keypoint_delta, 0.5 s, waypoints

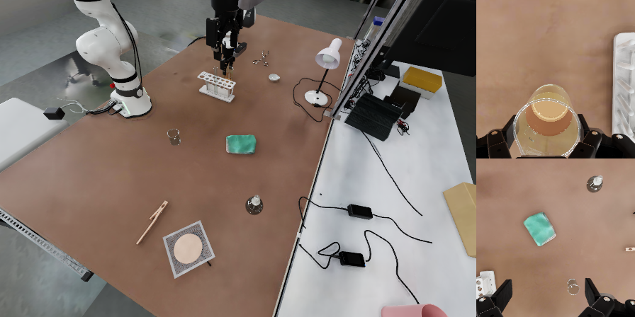R -15 292 590, 2 100 0, -49 1 -87, 89. L -17 683 1159, 0 100 0, -47 0 -88, 75. Camera 760, 6 81 58, 100 -7 0

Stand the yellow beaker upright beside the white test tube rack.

L500500500494500487508500512
